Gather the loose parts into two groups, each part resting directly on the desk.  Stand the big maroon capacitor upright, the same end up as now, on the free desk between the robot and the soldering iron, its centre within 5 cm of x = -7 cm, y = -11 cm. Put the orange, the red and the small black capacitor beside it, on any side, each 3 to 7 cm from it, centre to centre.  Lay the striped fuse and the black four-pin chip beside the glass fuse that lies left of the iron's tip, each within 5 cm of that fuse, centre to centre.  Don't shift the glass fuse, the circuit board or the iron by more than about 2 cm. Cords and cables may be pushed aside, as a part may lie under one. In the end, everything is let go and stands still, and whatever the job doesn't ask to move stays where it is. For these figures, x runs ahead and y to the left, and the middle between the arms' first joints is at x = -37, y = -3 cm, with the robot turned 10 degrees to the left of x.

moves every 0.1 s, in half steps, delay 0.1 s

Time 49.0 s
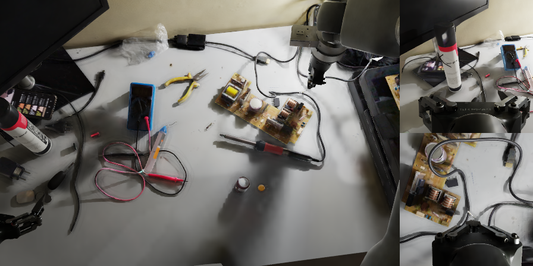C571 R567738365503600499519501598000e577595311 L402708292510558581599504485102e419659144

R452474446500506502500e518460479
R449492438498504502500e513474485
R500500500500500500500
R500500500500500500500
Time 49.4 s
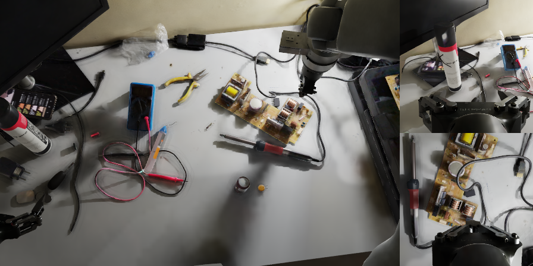C571 R560735357502600498522501598000e578588308 L402708292510558581599504485102e419659144

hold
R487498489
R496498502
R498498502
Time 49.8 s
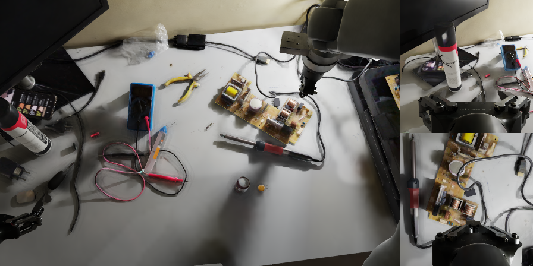C571 R561735357503600499523500597000e578588308 L402708292510558581599504485102e419659144

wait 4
R507500517500492500514
R513502533500482502509
R520506548502476502508
R525510546500476500500
R518508531500484500500
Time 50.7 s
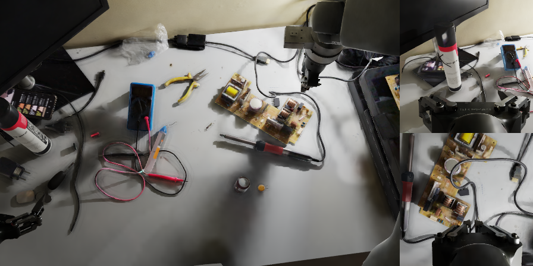C571 R563736364501600499508501600009e577591310 L402708292510558581599504485102e419659144

R512514525502486500500
R511522517500484500500
R511524513498484500500
R509518513500488500500
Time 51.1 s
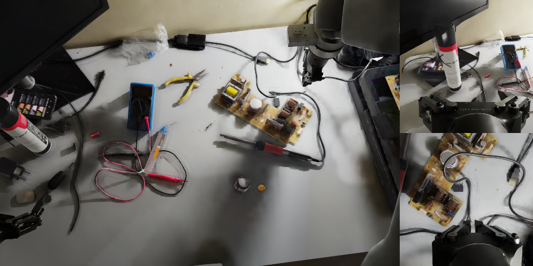C571 R565739368500600499497501600009e576595311 L402708292510558581599504485102e419659144

R507510509500494500500
R504510504500494500500
R504510504500494500500
R504512504500494500500
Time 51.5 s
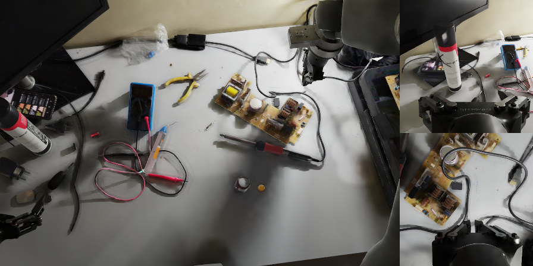C571 R565741369499600500493500600009e576597312 L402708292510558581599504485102e419659144

R504512504500492498500
R504514504500492498500
R504510504e506512502
R504506502e508508499
